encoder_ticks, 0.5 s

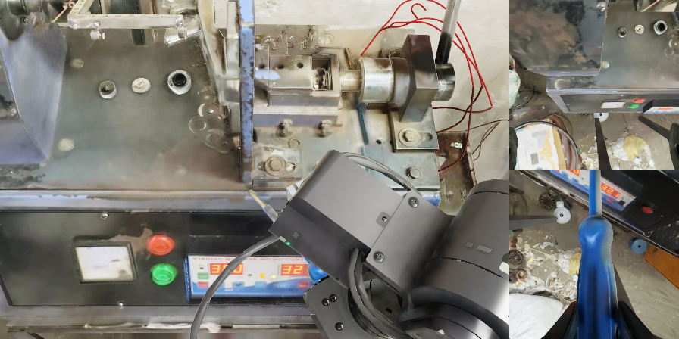R joints 55 64 61 -77 6 25, 127 -78 497, 18 9 -98, 49 -87 1, 24. L joints 12 77 97 -83 5 11, 276 277 629, 46 1 -89, 2 -100 0, 98. Camera 3 17 1019, 43 -2 -90, 0 -100 2
2674,2778,2747,1176,2113,2333,24,2189,2927,3149,1103,2107,2169,98

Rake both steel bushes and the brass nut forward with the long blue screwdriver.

2781,2974,2772,1401,2188,2452,0,2189,2927,3149,1103,2107,2169,98
